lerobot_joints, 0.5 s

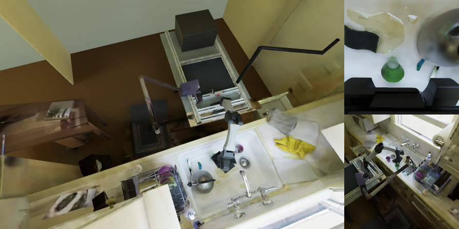R joints -27 142 111 -53 4 -42, 393 -245 -29, 6 -11 -99, 26 -96 12, 44. Camera 452 -618 1313, -36 12 -93, 31 95 0
{"j1.pos": -26.7, "j2.pos": 142.5, "j3.pos": 110.9, "j4.pos": -52.8, "j5.pos": 4.3, "j6.pos": -42.0, "grip.pos": 60}

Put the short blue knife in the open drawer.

{"j1.pos": -39.8, "j2.pos": 150.2, "j3.pos": 111.2, "j4.pos": -31.1, "j5.pos": -7.4, "j6.pos": -22.3, "grip.pos": 72}
